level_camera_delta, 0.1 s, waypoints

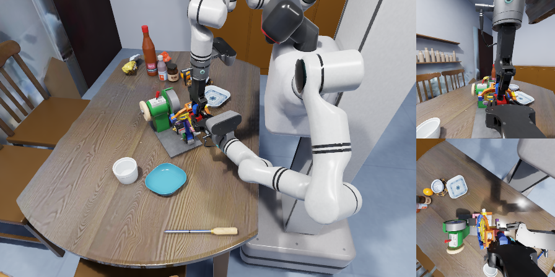R -46 549 694, -11 99 11, 51 15 -85, 26. L -41 590 688, -51 16 85, 86 1 51, 30. Camera 807, -1 71 70, 100 1 0

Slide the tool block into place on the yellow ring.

R501501501496535504493 L500500500499500499470
